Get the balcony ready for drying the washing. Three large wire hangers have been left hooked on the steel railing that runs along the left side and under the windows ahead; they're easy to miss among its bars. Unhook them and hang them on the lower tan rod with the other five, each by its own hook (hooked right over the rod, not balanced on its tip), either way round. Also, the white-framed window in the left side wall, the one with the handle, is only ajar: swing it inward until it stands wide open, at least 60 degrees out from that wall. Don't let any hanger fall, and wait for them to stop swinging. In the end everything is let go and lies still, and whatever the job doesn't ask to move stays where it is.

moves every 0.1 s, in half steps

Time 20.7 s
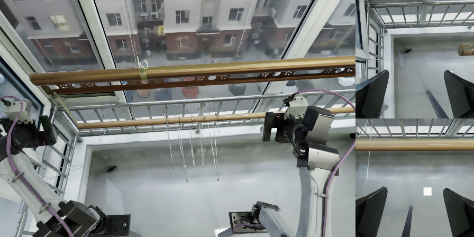C557 R590661349494556582600500508087 L384660342494555584600500507087

R496522502 L494516508
R494544506 L489530513498500498500
R490566507504500498500 L481548523
R487566513510502497500 L476554531498502500500
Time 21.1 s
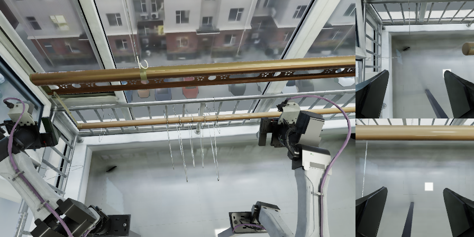C557 R589670349492561579600501509087 L383665343495557582600498507087

R489544517516504497500 L476546531
R493540524520506497500 L474544533500502502500
R494542528522506497500 L474546537
R493554526520506497500 L472554539502502502500
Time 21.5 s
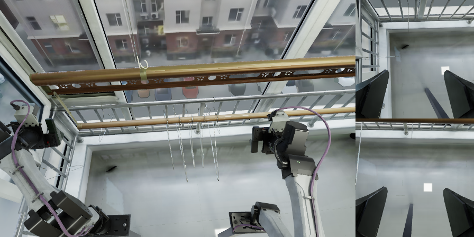C557 R587683349493560580600500510087 L381674346497559581600497506087

R495530526518506499500 L478542533
R494526528520506499500 L476540533
R494530530522506499500 L478542537504500504500
R491552526520506499500 L476556541
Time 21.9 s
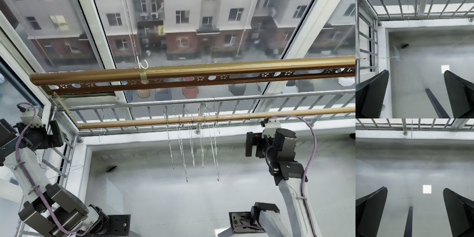C557 R585697350493559580600498509087 L378684351499560580600496505087

R493534524518506499500 L478544535
R492528530520506499500 L478544533502498502500
R492528536522506499500 L480542537
R488550533518506499500 L480556541502500500500
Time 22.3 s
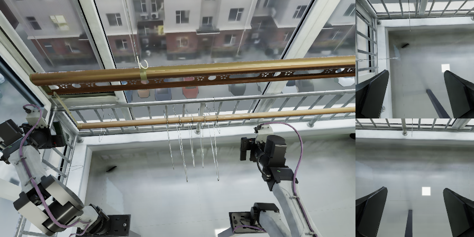C557 R583708350494557582600497509087 L376693354499562579600495505087

R492538528514506499500 L484548533
R492532532516506499500 L482550535
R492536536518508499500 L482552537504498502500
R486548533516506501500 L484564541
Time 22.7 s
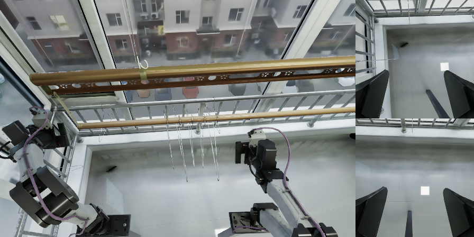C557 R580720352495558581599495509087 L374703358500563578600494504087

R486554533514508501500 L482574543502498500500
R486546539516508501500 L479574545
R485532545520508501500 L479564545504498502500
R485528545520508501500 L481566545
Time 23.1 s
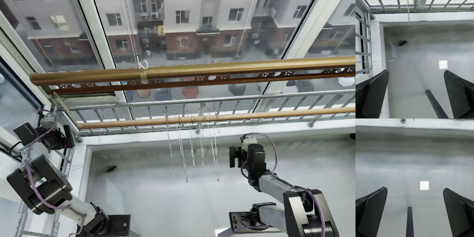C557 R578734352496562578599494509087 L372716363501565576600493504087

R485526545520508501500 L483566545504498502500
R486524543520508501500 L486566543
R486528543518508503500 L486570543
R483530545518508503500 L486572543
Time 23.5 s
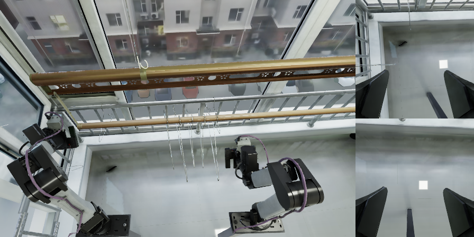C557 R576743355498563578599493509087 L371726368502566575600492504087

R483528545518508503500 L488568541506498502500
R481528549520506503500 L490572541
R479524561524508503500 L490572543506498502500
R478522567524508503500 L490568543506498502500
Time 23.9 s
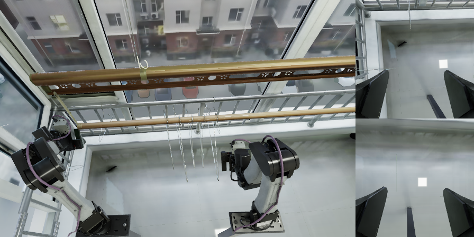C557 R574756356499565576599491508087 L371742372503567575600491504087

R476528571526506505500 L487566545506498502500
R476534571526506505500 L483558551510496505500
R476542565522506505500 L479552557512496507500
R476544567522506505500 L481550557512496507500
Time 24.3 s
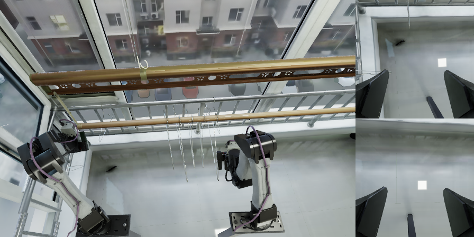C557 R571767362500562578599491508087 L371755376503568574599490505087

R478544571522506505500 L481550557512496507500
R482550571520506505500 L483552555512496507500
R485534553518504505500 L483536545510498507500
R489532555514504505500 L488538543510498505500
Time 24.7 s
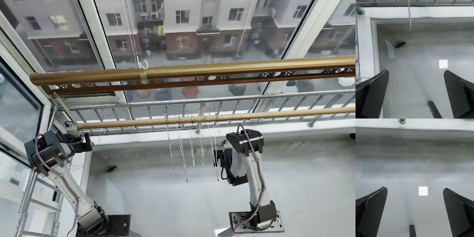C557 R568776369500559581599491507087 L371765380502567574599491505087

R491536562512504505500 L487540547510496505500
R490550576512502505500 L489554551510496507500
R493542554508502502500 L494544540508496504500
R499546548502500502500 L498544540508496504500
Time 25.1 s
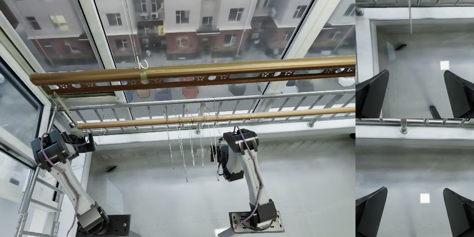C557 R566782380499553585600493506087 L372774384502567575600492505087

R501548552498500502500 L493544546508496504500
R502558568496500504500 L493554552510496507500
R502554544492498502500 L498544540508496504500
R502558538488496501500 L502548536506496504500
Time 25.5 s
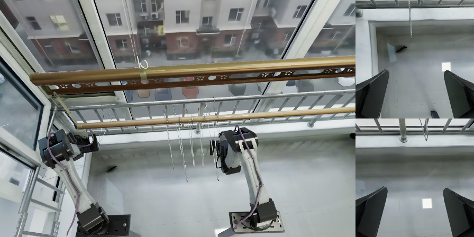C557 R566786391499550586600494504087 L372782388500566575600493506087

R504562540484494501500 L502548542508494504500
R505566558486494501500 L501556550508494506500
R504556542486494501500 L502544538508494504500
R504558538484494501500 L504546534506494504500
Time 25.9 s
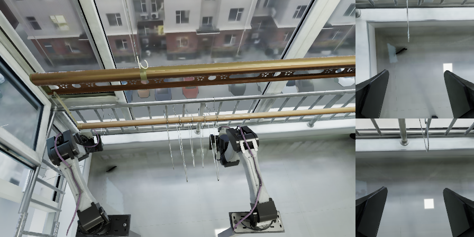C557 R566792402498552586600497505087 L374792392499566575600494507087

R502564540482492501500 L502544538508494506500
R503566550482492501500 L502548544508494506500
R506556534484494499500 L506538534506496506500
R505552522482494499500 L506534528506494504500
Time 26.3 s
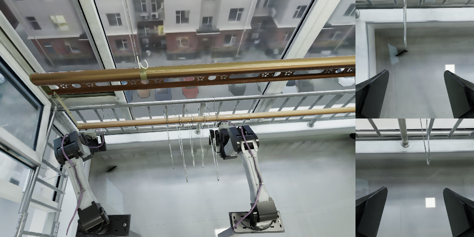C557 R567796412496554584600498506087 L376799396497566575600496507087

R503552516482494499500 L503528526506494504500
R503550518486494501500 L498526528508494504500
R505544516488494501500 L501524524508494504500
R506542508488494499500 L501522522506496502500
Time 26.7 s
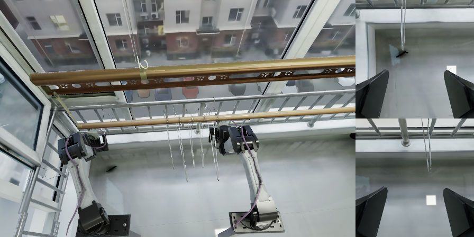C557 R567800417495557582600499507087 L377804398495565575600498508087

R504536500488494499500 L499512518506496502500
R502532500490494499500 L499510520506496502500
R502530500492496500500 L501512516506496502500
R504530506492496500500 L503516518506496502500
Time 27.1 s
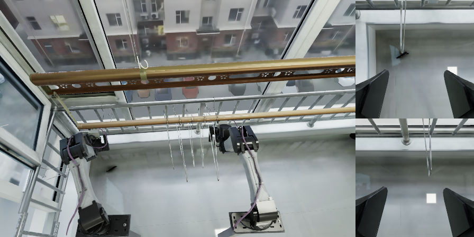C557 R567801419494558581600499508087 L377805399494565576600499509087

R506530506492496500500 L505518516506496502500
R506530506492496500500 L503518516506496502500
R506528500492496500500 L499510516506498502500
R504528494494496500500 L497504516506498502500
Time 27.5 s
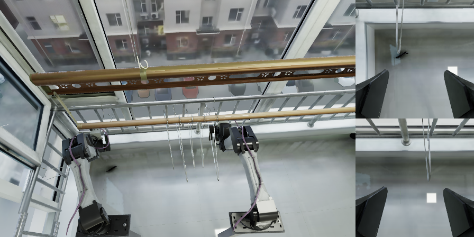C557 R567802422493559580600500508087 L378808400494565575600499509087

R503526490494496500500 L497500514506498502500
R502524492494496500500 L497502512506498502500
R502522494 L497502512506498502500
R502520494 L497502512506498502500
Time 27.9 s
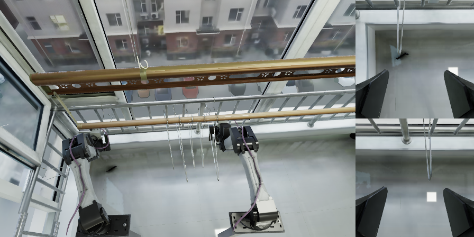C557 R567803421493560580600500509087 L377808401493565576600500510087

R502518494 L499502510
R502512494 L500500506
R500506498 L500498504
hold
